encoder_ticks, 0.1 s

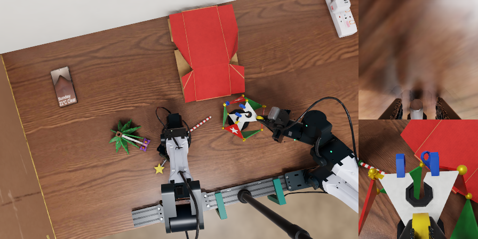R joints 20 54 26 -4 -27 -16, 256 -79 170, 55 67 -50, 77 -64 0, 10. L joints -9 97 48 -55 -13 40, 200 266 19, -22 25 -94, -75 -66 0, 26. Camera 209 220 1043, 12 -3 -99, -23 -97 0
2279,2664,2338,2002,1735,1870,10,1947,3155,2589,1421,1901,2502,26

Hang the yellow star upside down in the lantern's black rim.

2279,2664,2338,2002,1735,1870,0,1950,3157,2584,1426,1900,2504,22
